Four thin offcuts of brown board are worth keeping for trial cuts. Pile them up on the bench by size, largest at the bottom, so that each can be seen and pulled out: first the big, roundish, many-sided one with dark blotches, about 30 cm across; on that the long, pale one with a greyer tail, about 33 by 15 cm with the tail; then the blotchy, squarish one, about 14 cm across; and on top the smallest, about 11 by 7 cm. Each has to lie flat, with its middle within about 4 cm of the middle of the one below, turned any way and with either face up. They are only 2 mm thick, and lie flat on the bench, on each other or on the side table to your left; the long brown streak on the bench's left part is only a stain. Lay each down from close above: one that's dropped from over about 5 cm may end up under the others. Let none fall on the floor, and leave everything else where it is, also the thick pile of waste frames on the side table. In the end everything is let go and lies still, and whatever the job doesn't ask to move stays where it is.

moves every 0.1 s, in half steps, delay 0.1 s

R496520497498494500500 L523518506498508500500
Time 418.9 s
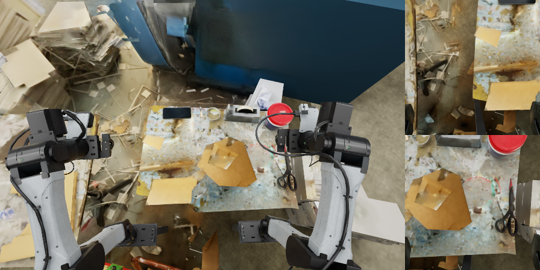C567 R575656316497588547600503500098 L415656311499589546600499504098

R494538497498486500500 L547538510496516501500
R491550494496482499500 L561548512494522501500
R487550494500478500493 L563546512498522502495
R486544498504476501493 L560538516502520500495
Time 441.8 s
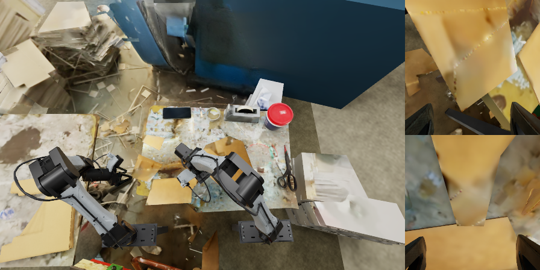C567 R497750310503600502437500578073 L408759309571568517563448443065

L472474558528488488500
L466478559528486490500
L464480559528484492500
L468478562530486493500
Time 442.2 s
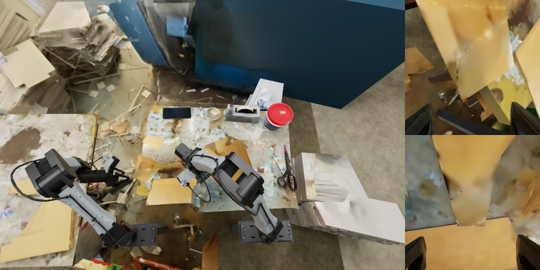C567 R497750310503600502437500578073 L405759308574565517563442448065

L468480562529486495500
L468480562529486495500
L466480561529486497500
L471480564531488497500
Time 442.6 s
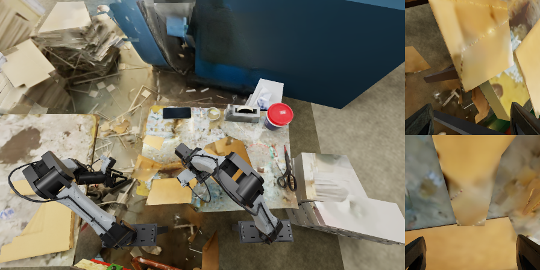C567 R497750310503600502437500578073 L403759307576563518562439452065

L475480565496462487500
L481480566461436478500
L481482566432412469500
L479482566417400464500
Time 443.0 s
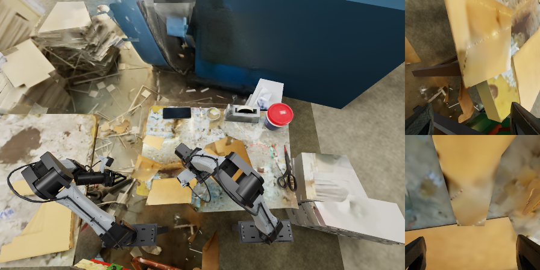C567 R497750310503600502437500578073 L402759306577562518564426482065

L479482566446422473500
L479482568476446484500
L479484568503466492500
L479484568516478499500
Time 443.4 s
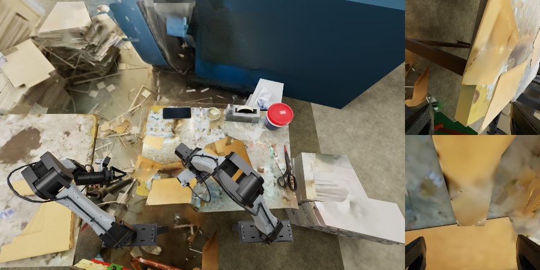C567 R497750310503600502437500578073 L403759306577561518557421524065

L479484568524484500500
L477484567528486502500
L480486562528490502500
L486488550524492502500
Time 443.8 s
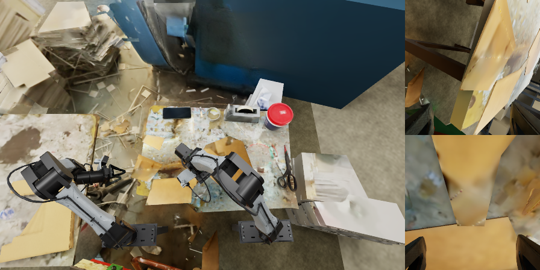C567 R497750310503600502437500578073 L401758309576561522555421528065

L490490537520494501500
L496492526514496500500
L499494516510498500500
L501494508
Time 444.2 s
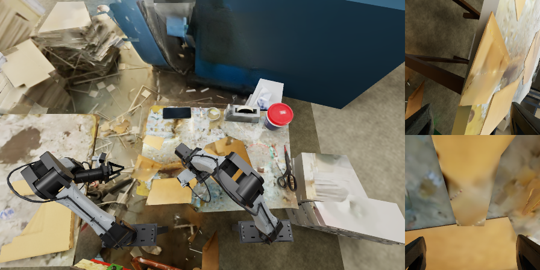C567 R497750310503600502437500578073 L400757313575559530554419523065

L500496502
hold
hold
hold
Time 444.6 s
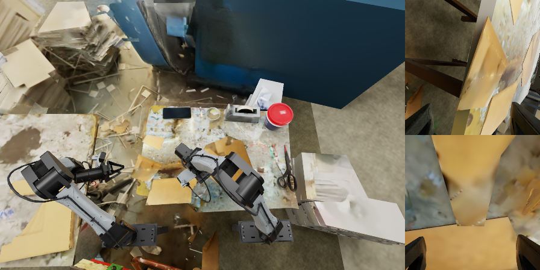C567 R497750310503600502437500578073 L400757314575558531554419522065

R498522500
R498544498
R499560496
R501572492
R504570490
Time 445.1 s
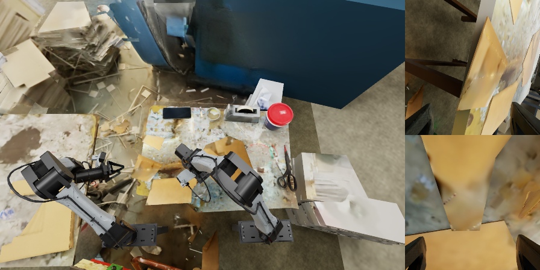C567 R496753311501600504437498578073 L400757314575558531554419522065

R501560492
R501548494
R501542494
R503540492
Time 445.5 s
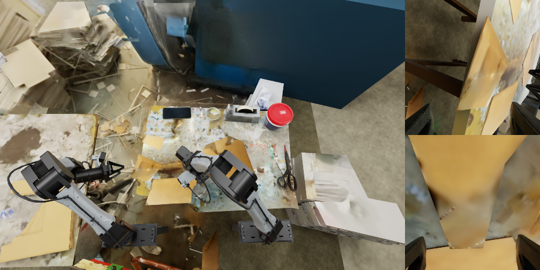C567 R496760311501600504437498578073 L400757314575558531554419521065

R506540491
R506538489
R506538489
R506536489497502495500
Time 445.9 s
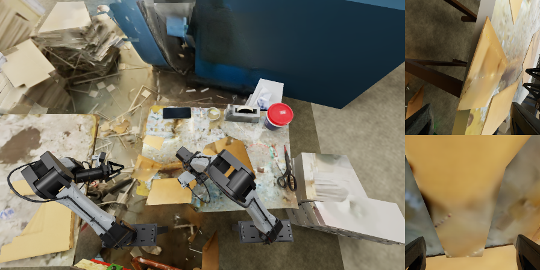C567 R495762311501600504437497578073 L400757314575558531554419521065

R508538489497502495500
R508532489497502495500
R508528489497502495500
R508526489497502495500
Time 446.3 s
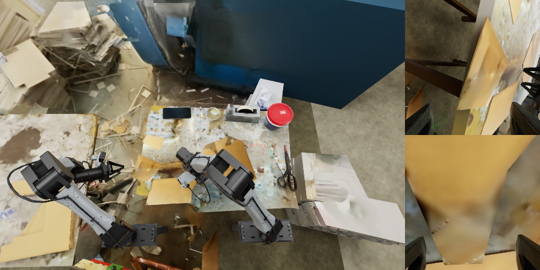C567 R495764312501600504437497578073 L400757314575558531554419521065

R510526487495502495500
R510526487495502493500
R510526485495502493500
R508520489497502495500
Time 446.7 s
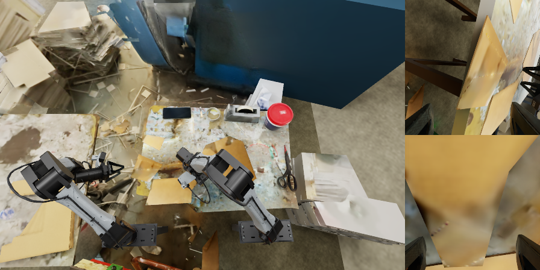C567 R496765311501600504437498578073 L400757314575558531554419522065

R503508496
R502506498
R500506498
R500506498
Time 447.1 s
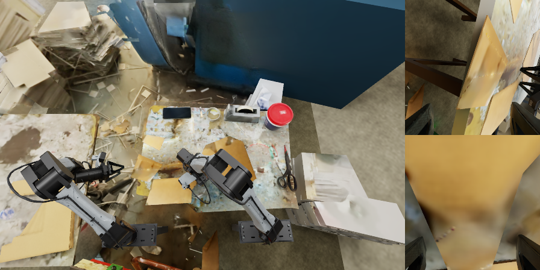C567 R496766311502600503438499578073 L400757314575558531554419522065

R500506498
R500504498
R500504498
R500504498
R500504498
R500504498
R500504498
R500504498498498500460
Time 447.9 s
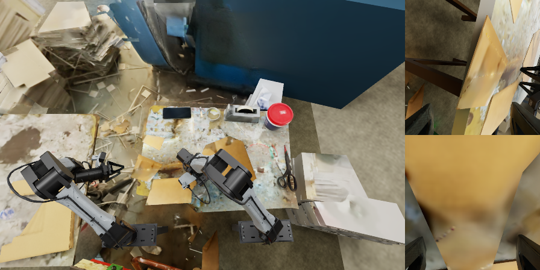C567 R496766311503600503438499578073 L400757314575558531554419522065

R500504498498498500460
R498504502500500500460
R500504500500500500460
R500504500500500500460
